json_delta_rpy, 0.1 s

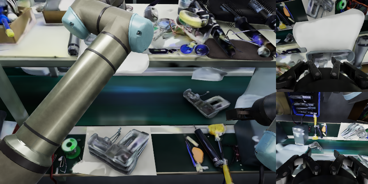R 372 -360 428, 48 0 -88, 0 100 -1, 87. L 689 41 528, 50 -5 -86, 15 99 3, 68. Camera -4 -4 952, 68 -3 -73, -2 -100 2

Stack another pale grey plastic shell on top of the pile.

{"left": {"position": {"x": 20.2, "y": 2.4, "z": -1.5}, "rotation": {"roll": -0.6, "pitch": -0.9, "yaw": 0.1}}}
